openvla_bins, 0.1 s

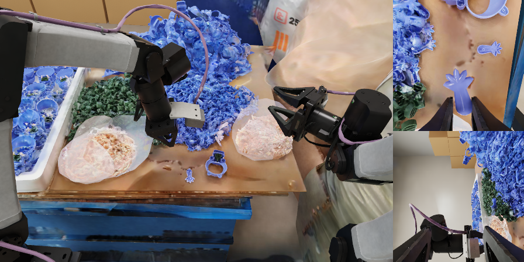R 182 -70 627, -71 -50 50, -4 73 68, 48. L -65 21 682, 20 69 70, 7 70 -71, 16. Camera 588, 3 -72 -70

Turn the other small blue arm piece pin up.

120 129 125 128 122 121 137 125 129 126 116 124 101 28
